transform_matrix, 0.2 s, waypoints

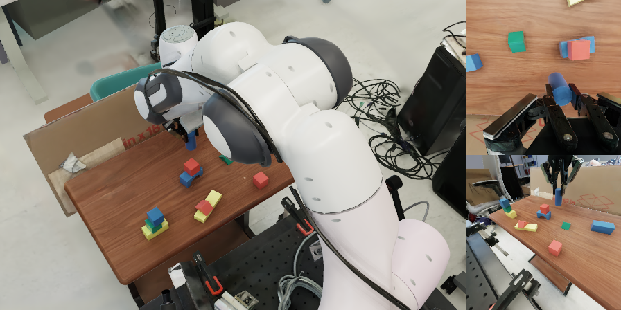R 636 4 103, 1 -2 -100, -12 99 -2, 30. Camera -125 345 1146, 50 -31 -81, -53 -85 0
matrix: -0.993 -0.118 0.009 0.636 -0.118 0.993 -0.017 0.004 -0.007 -0.018 -1.000 0.103; gripper: 0.030

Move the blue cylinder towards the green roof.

matrix: -0.990 -0.141 -0.001 0.631 -0.141 0.990 -0.001 -0.039 0.001 0.000 -1.000 0.103; gripper: 0.000
